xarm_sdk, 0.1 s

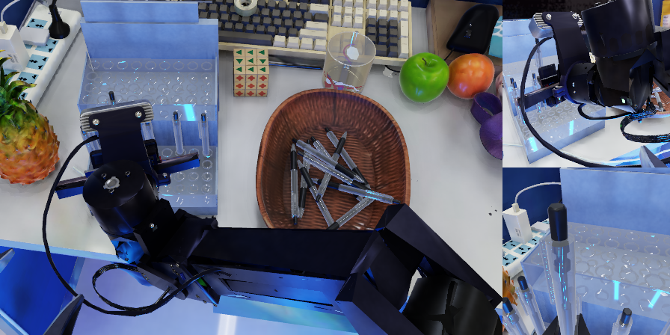R 427 127 148, 94 25 -22, 25 -97 -2, 9. L 216 185 185, 83 -55 -2, -55 -83 -1, 88. Camera -3 -1 724, 55 -5 -83, -4 -100 4
right.set_servo_cartesian([426.6, 127.1, 148.3, -175.2, -77.2, 9.9])
right.set_gripper_position(88)
left.set_servo_cartesian([215.8, 185.3, 185.4, -161.7, -88.9, -51.9])
left.set_gripper_position(850)

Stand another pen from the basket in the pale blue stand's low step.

right.set_servo_cartesian([429.7, 134.0, 147.9, -179.6, -78.6, 13.7])
right.set_gripper_position(0)
left.set_servo_cartesian([215.8, 185.3, 185.6, -159.5, -88.9, -54.2])
